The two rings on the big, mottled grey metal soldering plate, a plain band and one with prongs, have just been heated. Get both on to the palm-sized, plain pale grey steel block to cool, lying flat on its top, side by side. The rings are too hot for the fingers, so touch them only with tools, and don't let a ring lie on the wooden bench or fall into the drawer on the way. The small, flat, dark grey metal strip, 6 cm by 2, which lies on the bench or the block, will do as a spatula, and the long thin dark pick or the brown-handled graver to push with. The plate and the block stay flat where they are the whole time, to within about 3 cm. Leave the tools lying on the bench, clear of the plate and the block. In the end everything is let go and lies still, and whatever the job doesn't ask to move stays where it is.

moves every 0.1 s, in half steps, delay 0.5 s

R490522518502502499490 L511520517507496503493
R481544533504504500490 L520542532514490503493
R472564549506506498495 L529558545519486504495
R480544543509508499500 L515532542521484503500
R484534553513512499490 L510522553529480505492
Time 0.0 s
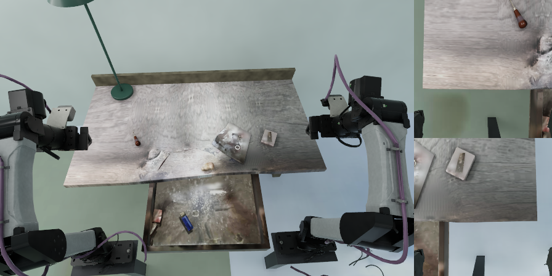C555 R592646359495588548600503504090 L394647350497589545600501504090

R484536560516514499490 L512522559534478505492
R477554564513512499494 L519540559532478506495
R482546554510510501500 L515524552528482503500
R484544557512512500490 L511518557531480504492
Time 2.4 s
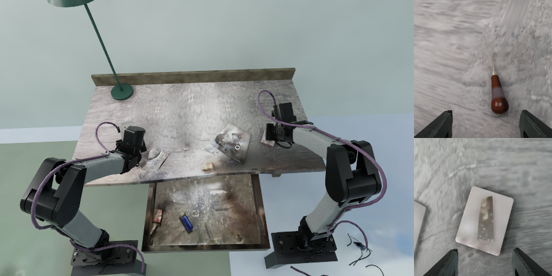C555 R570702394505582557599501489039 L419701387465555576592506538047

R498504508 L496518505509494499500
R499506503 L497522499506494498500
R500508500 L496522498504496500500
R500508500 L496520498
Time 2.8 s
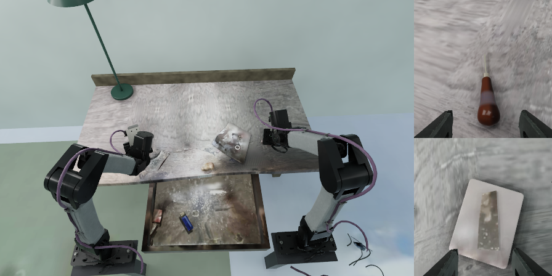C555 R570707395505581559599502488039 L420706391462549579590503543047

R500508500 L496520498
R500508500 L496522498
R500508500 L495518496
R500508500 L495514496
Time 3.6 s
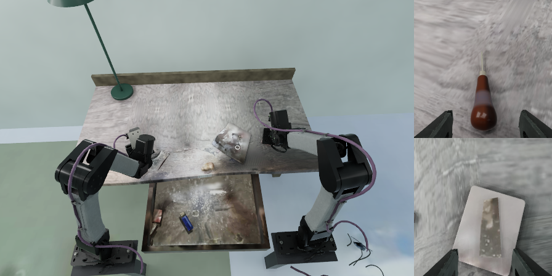C555 R570706396505580560599502488039 L420711392461547580590501543047

L496508493
L496508493
L496508493
L494508494
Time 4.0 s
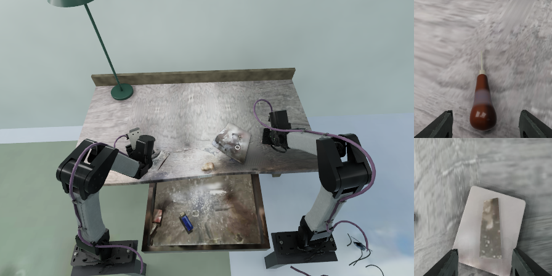C555 R570707396506580560599502488039 L420711392462546580590500543047

L495508496
L496506498
L498502497
hold
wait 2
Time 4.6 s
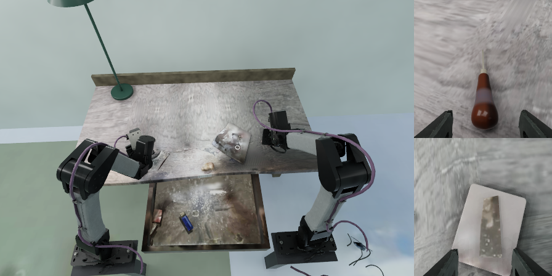C555 R570707396506580560599502488039 L420711391461546580590501544047

hold
R501504502502502499500 L498504504
R501510502 L495506510
R503514501503502501500 L493508512
R504518500504502502500 L494508516
R504518500506502501500 L495504522502498499500
R504514502506502501500 L495500525
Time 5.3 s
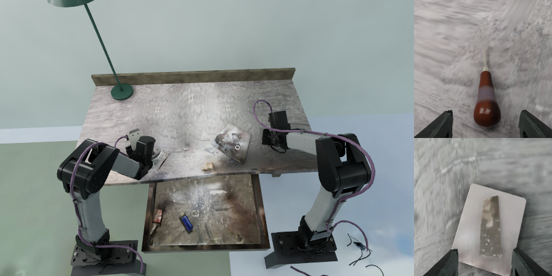C555 R570708396506580560599502488039 L419712391460546579590501544047

R504512502 L493498526
R504510502 L492500524
R504510502500502500500 L492502524
R504512500 L493504523
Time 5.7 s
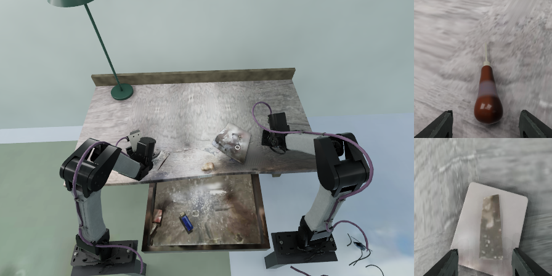C555 R570710396506579561599502487039 L419714391460547579590502545047

R505514497 L495506522
R503510498497502499500 L498506523
R503510498 L499508520
R504512495 L502510518
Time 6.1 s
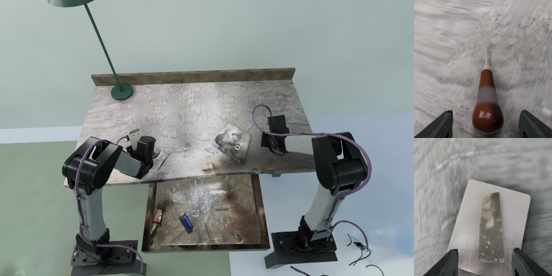C555 R570712396506578562599502487039 L418715393459547578589501546047

R504510495 L502508518
R504512495497500499500 L502504515
R505518492494500499500 L501504513
R504520491493500500500 L502504511
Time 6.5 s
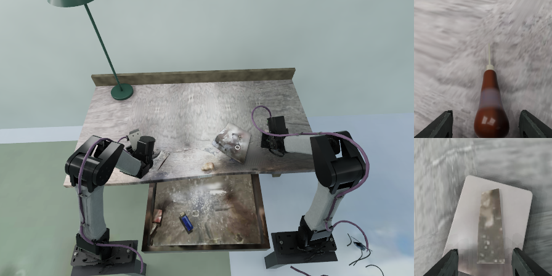C555 R570714396507579561599502486039 L417717394458547578588501547047

R504526488492500498500 L502504511
R505530485490500499500 L502504511
R500500500500500500500 L500500500500500500500
R500500500
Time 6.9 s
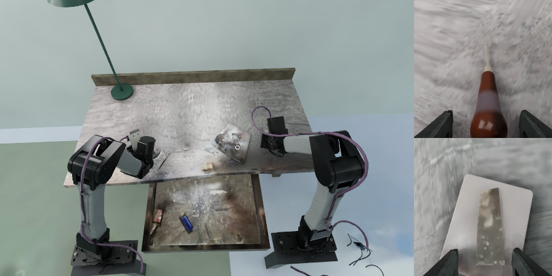C555 R571714396507579561599502486039 L417718395458545579588500547047

hold
hold
R501504497
R500510496
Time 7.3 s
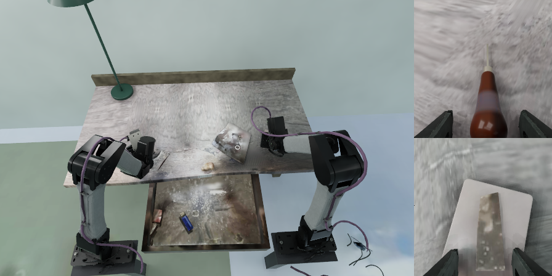C555 R571714397508578562599502485039 L417718395458545579588500547047

R501512494
R501516494494500499500
R502520492494500499500
R502524489492500498500
R501526487490500499500
R500500500500500500500
hold
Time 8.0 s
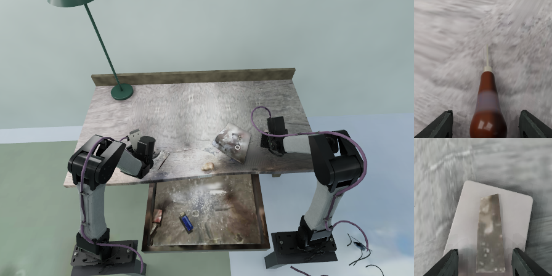C555 R571714397508577563599502485039 L417718395458545579588500547047

hold
hold
R501502497
R503504493497500499500
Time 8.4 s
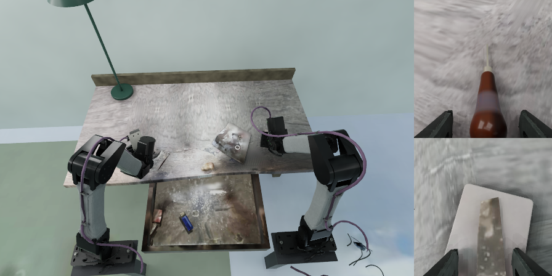C555 R571714398508577563599502485039 L417718395458545579588500547047

R504506491494500499500
R504508488493500500500
R504508488494500499500
R504508488494500499500
R504508488494500499461 L500500500500500500460
R504508488493500500461 L500500500500500500460
R504508488492500498481 L500500500500500500472
R504508488494500499481 L500500500500500500480
R504508488494500499481 L500500500500500500480
R504508488494500499490 L500500500500500500480
R504508488493500500490
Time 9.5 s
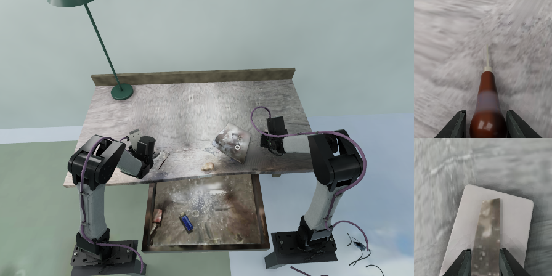C555 R571714398508577564599502485020 L417718395458545579588500547021

R504508488493500500490
R504508488494500499490
R504508488494500499490
R504508488494500499490
R504508488494500499490
R504508488494500499490
R504508488494500499490
R504508488494500499490
R502508489494500499490
R502508489494500499490
R502506489494500499490
R504506491
R502506492
R501506490
R501506490
R504506491
R504506491
R504506491
R502506492
R502506492
R502506492
R502506492
R502506492
R502506492
R500506493494500499517
R500506493496500500517
R501506494497500499515
R494506499
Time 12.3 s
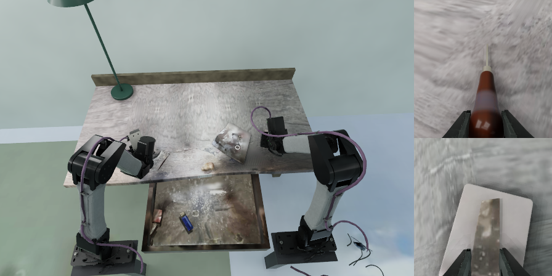C555 R571714398508577563599502485020 L417718395458545579588500547021

R492506498
R492506498
R489492502502496503500
R489476505506496506500
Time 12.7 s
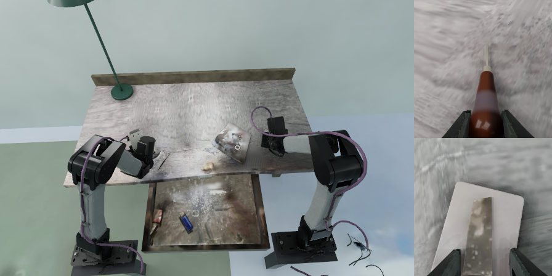C555 R572714397511577562599500483035 L417718395458545579588500547021

R486466500505506508500
R482460497506516510500
R481460507511516510500
R484460520514512507500
R491456534520508506500
R492450543525506505500
R490448547527504504500
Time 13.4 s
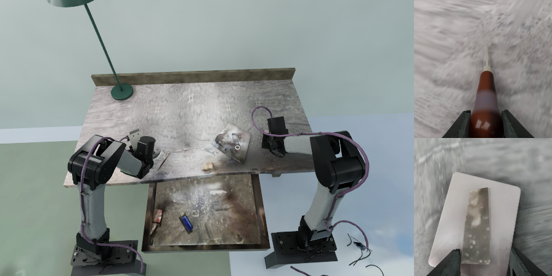C555 R572714393511580558598500481035 L417718395458545579588500547021

R489448550527502504500
R489448550527502504500
R486448549528502506500
R487448551528502506500
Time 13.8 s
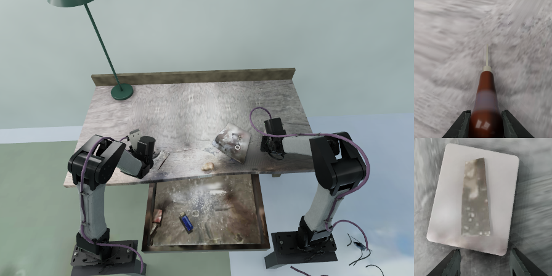C555 R571715390513583554597499477035 L417718395458545579588500547021

R487448551528500506500
R487448551528500506500
R487448551528500506500
R487448551528500506500
R486448549528500506500
R487448551528500506500
R486450549527500504500
R486452549525500505500
R488452548525500505500
R488452548525500505500
R488452548525500505500
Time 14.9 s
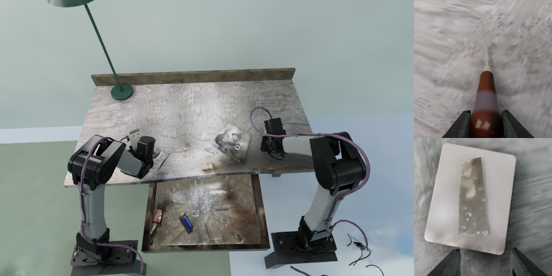C555 R572715390514583554597499477035 L417718395458545579588500547021

R488452548525500505500
R488452548525500505500
R487456546524500504500
R490462540519500504500
R493476526514500503500
R495488515508500502500
R496490512507500500500
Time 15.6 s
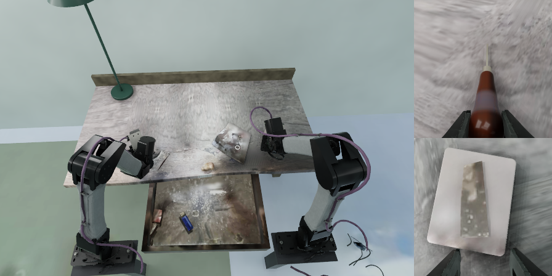C555 R571713392513581557597501477035 L417718395458545579588500547021

R495492510506500501500
R496492509506500501500
R496498509504498500500
R498504508502494499500
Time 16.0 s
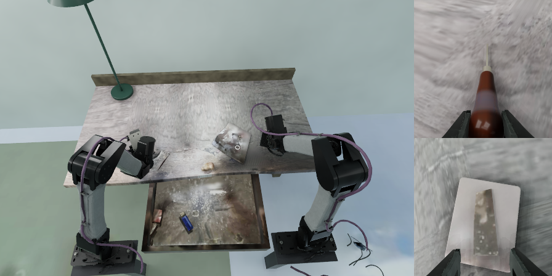C555 R570710395512579561597503477035 L417718395458545579588500547021

R498506508502494499500
R498512508500494500500
R497516507497494499500
R498522504497494499500
R497528502496496500500
R498532501494496499500
R499538498493496500500
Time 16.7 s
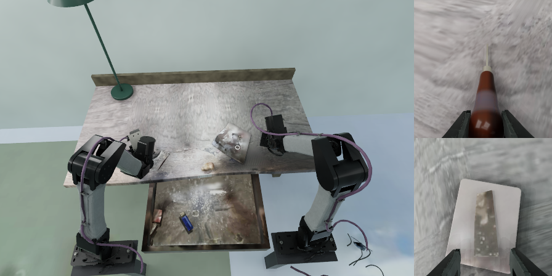C555 R570710395512578561597503477035 L417718395458545579588500547021

R499538498493496500500
R499536498493496500500
R499536498493496500500
R499536498493496500500
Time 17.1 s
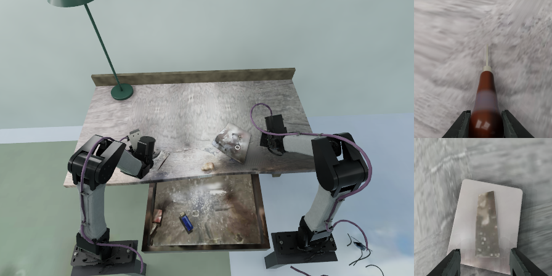C555 R570711395512579561598502478035 L417718395458545579588500547021

R501536497493496500500
R501536497494498499500
R501536497494498499500
R501538497492498498500
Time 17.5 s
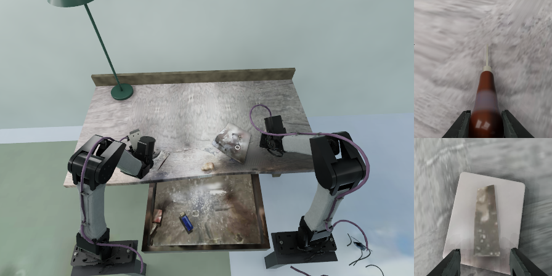C555 R570713394512580559598501479035 L417718395458545579588500547021

R503542493492498498500
R500500500500500500500
R500500500
hold
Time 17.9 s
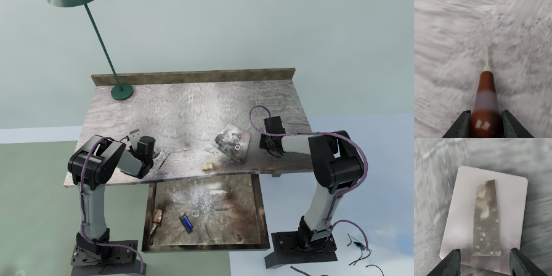C555 R570714394512580559598501479035 L417718395458545579588500547021

hold
R503506498
R502510496
R502512496496500498500
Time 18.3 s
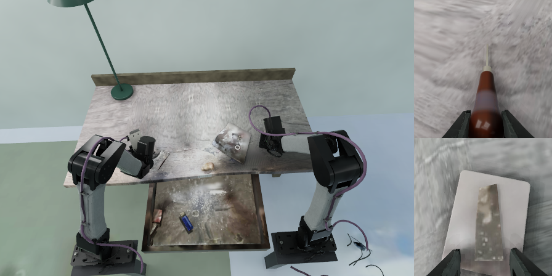C555 R570714395512580559598502479035 L417718395458545579588500547021

R501516494
R503520493494500499500
R505524492493500497500
R506528491492500498500
R505530490492500498500
R505534490491500496500
R504538488489500498500
R503542486489500498500
R505544485486500497500
R504548483486500497500
R500500500500500500500
R500500500
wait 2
R503506501
R503510501
R506512501
R504516502
R504516502
R504516502
R504516502498502501464
R504516502498502501464
R503516501498502501481
R501516502497500499481
R501516502497500499481
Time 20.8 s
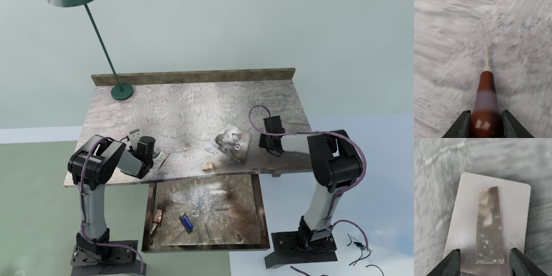C555 R570714396512580559598502479028 L417718395458545579588500547021

R501516502
R501516502
R501516502
R502514499
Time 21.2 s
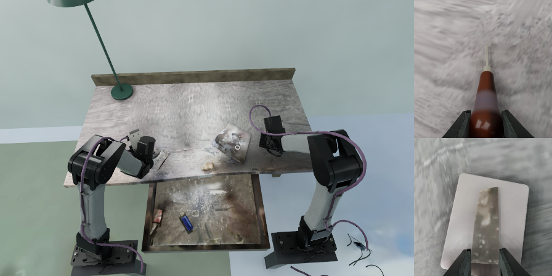C555 R570714396512580559598502478020 L417718395458545579588500547021

R501514494
R502514492
R502514492
R502514492
R501514490
R502514489
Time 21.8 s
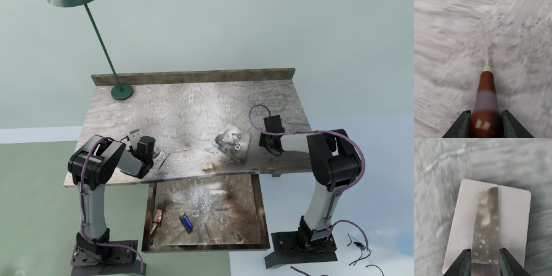C555 R570714397512579560598502478020 L417718395458545579588500547021

R501514490
R501484497504500502490 L500462500
R498454504512500504490 L499424498
R497414507508500502490 L511388498498506501490
R495376508504498502490 L521366499498510501490
R490378499500484500490 L546396494490524504490
R486404485496470498490 L568434492481536507490
R491456468490472495490 L562476489479534508490
R487490458487462494490 L567494490478538510490
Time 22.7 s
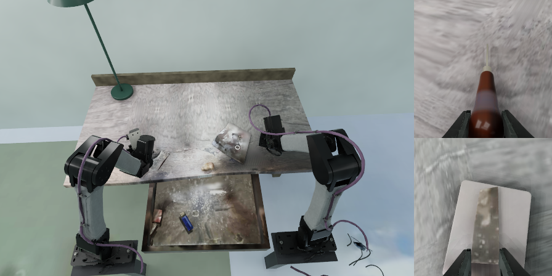C555 R570711397512579560598502478020 L417707395458545579588499547021

R481494460491454496490 L573492491481542507490
R477492460496446498490 L589478495483548506490
R475492457499442498490 L602466496484552505490
R469494458501440497490 L606462499487554506490
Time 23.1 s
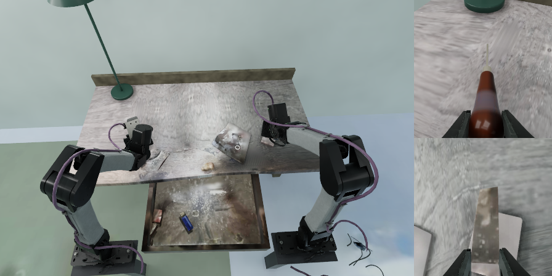C555 R569698398507579561599501487020 L425697394468548582594503535021

R465494461503438498490 L602466496485554507490
R466492465504438500490 L599472491484554505490
R466488465507438500490 L598472490483554506490
R467488467508438502490 L600470489483556506490
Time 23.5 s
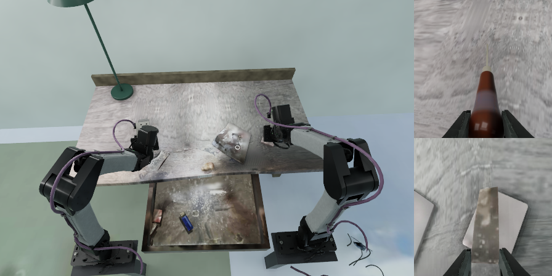C555 R567700392495582557600500509020 L437698392482556581598510514021

R466488462508436502490 L601472487483556506490
R466490462507436503490 L602476485483556506490
R464492459506436501490 L601486483481556507490
R464494454504436502490 L599496480478556510490
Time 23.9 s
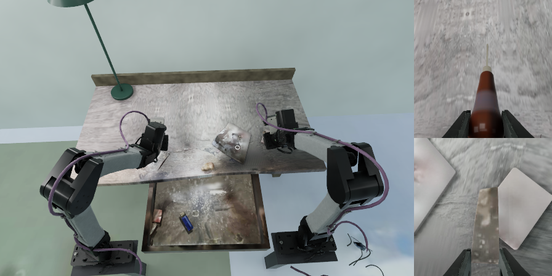C555 R565702387484584552595499532020 L449696392498562579599514492021

R465498449501436502490 L598504478476556511490
R466502446501436502490 L598504475476556511490
R467504445498436501490 L597500474477556508490
R467514445498436501490 L596498472477556508490
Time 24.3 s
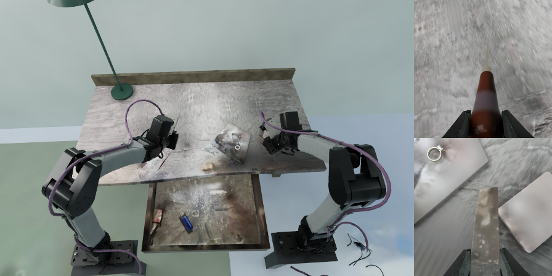C555 R561703383469583546581497559020 L465691391517568572592515464021

R467522445497436502490 L595498470477558508490
R473540458498450504490 L594498468475558509490
R478550469499464506490 L592500465475558509490
R483534480500476507490 L591504461473558510490
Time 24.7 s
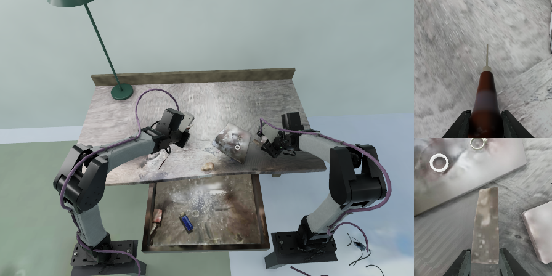C555 R559704379460583538564496577020 L478690391528574561581515444021

R486518483500486507490 L589506457473558510490
R487500487502490506490 L581518455476548511490
R488494489502492506490 L566528455479538508490
R489496486500494507490 L550536456481530507490
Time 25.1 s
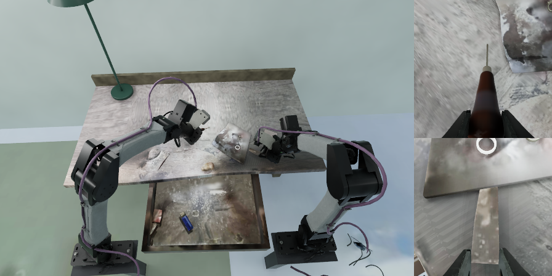C555 R556710374454585526544497590020 L493688390539580546564512424021

R489496486500494507490 L534530464483522504490
R488496484498494508490 L527524476488514500490
R489496483498494508490 L523518480492510498490
R489496483497496507490 L524514485493508497490
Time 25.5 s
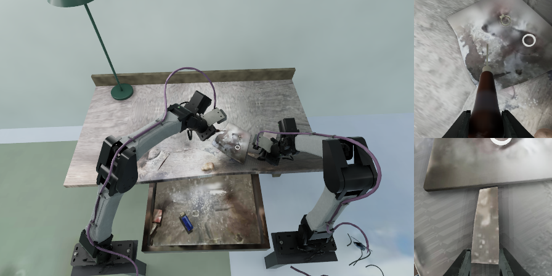C555 R556713373453585524540496592020 L507689388544584531545508411021

R489498483497496507490 L526512486495508496490
R489498483497496507490 L527510487495506496490
R489498483497496507490 L526510488495506496490
R489498483497496507490 L527510490497504495490
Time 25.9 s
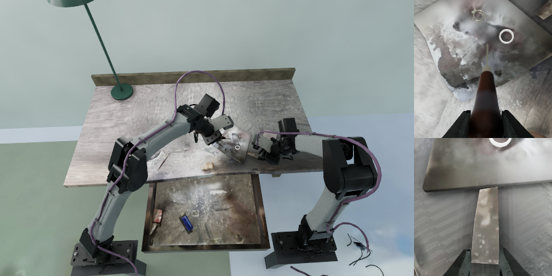C555 R556713373453585524540496592020 L511694385543587523539505408021

R489498483497496507490 L525508491497504495490
R490496485499496506490 L521504492497504495490
R494494490 L516504495
R495492496 L515500498
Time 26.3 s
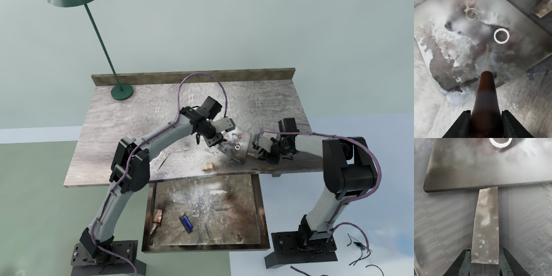C555 R556713373452585524539496592020 L513696384543588522538505408021

R497490499 L513498499
R497490499 L513498499
R497492499 L513498499
R497490499 L513498499
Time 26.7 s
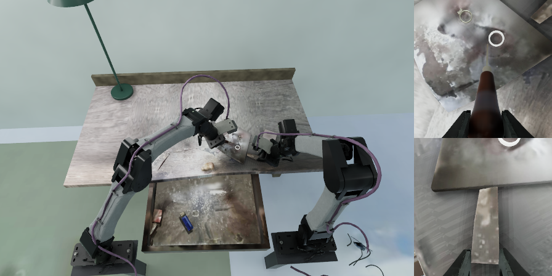C555 R555714371451584522539498592020 L514697384543588521537504407021

R497490499 L512498497
R497492499 L512496497497502495490
R497492499 L513496499498502494490
R497492499 L513496499
R497490499 L512498497
R497490499 L512498497
R498492501 L511498495
R498490501 L511500495
R498492501 L510500494
R498492501 L510500494
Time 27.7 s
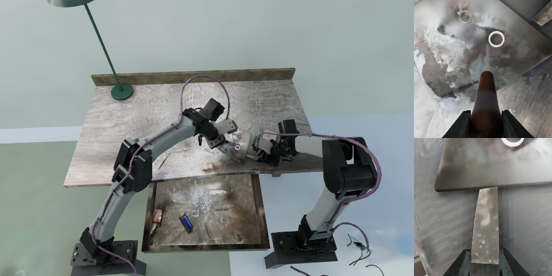C555 R555714371450584522538498592020 L514697384543588522537505407021

R498490501 L510500494
R498492501 L510500494
R498492501 L510500494
R498492501 L510500494
R498492501 L510500494
R498492501 L510500494
R498492501 L510500494
R498492501 L510500494
R500494500 L508500495
L507500496
L504500500
hold
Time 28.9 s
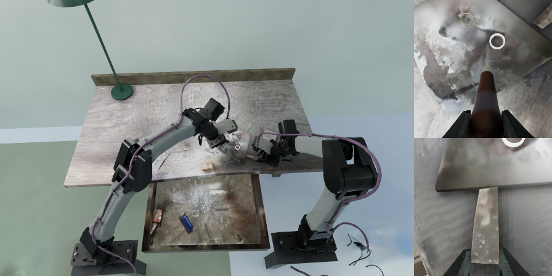C555 R555713371450584522538498592020 L515697384544587522537505407021

hold
hold
hold
hold
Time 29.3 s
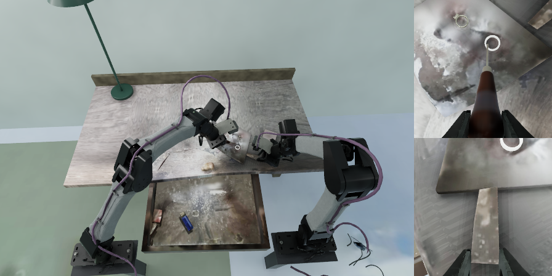C555 R555713371450583523538497592020 L516697383545587520536503407021

hold
hold
hold
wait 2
R499504498497500499490 L503502501
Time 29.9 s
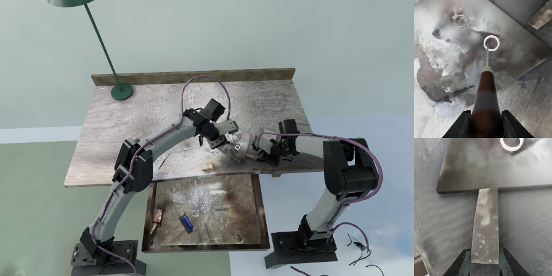C555 R555713371450583523538497592020 L516697383545587520536503407021

R501508497 L507504500
R501510497496500500490 L512506500
R502514496 L513508499500502500490
R501516494493500500490 L510508496
R501520494492500498490 L504504495
R503522493490500499490 L501502497
R502526492490500499490
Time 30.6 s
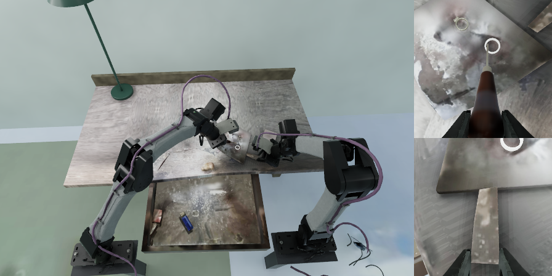C555 R555713371450583523538497592020 L517697384546586521536503407021

R502528492490500499490
R502528492490500499490
R502528492490500499490
R504530491489500498490
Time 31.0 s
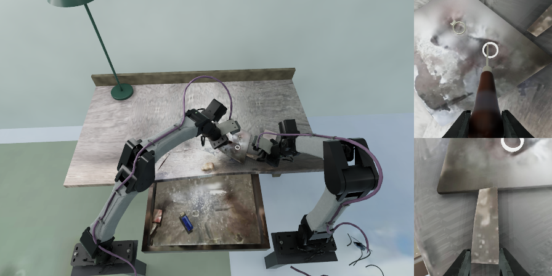C555 R555713371450583522538498593020 L518698384546586520536503407021

R500500500500500500490 L500500500
R500500500
hold
hold
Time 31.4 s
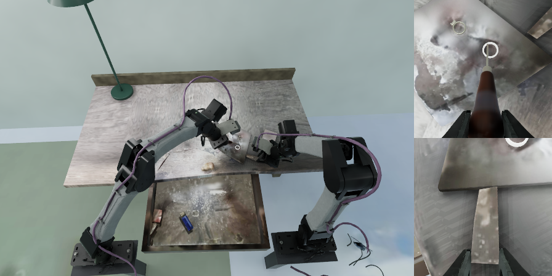C555 R555714371450584521538499593020 L518698384546586520536503407021

L498502497
L498502497
R499504503500500500490
R500506500497500499490
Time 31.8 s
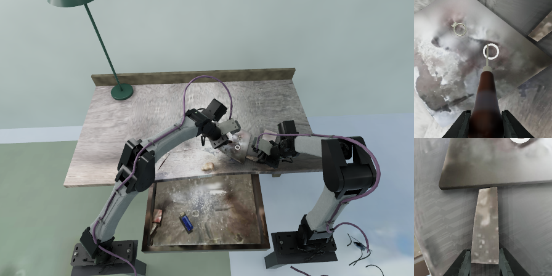C555 R555715370450584520538500593020 L518698384546586521536503407021

R501510497
R501514497494500499490
R501518494493500500490
R500520493492500498490
R502524492490500499490
